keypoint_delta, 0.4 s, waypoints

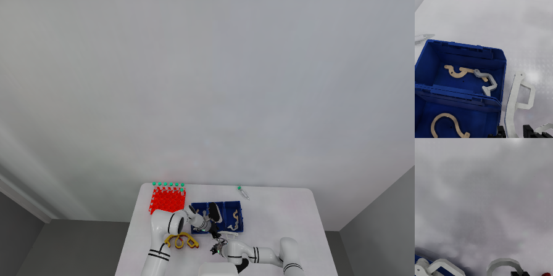R 21 1244 372, -23 90 36, -83 1 -55, 6. L 35 1221 439, 44 89 9, 24 -2 -97, 29. Camera 1317, -1 73 68, 100 2 0

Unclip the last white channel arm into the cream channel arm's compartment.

R500500500495500497505500503 L514515499494506501489503509
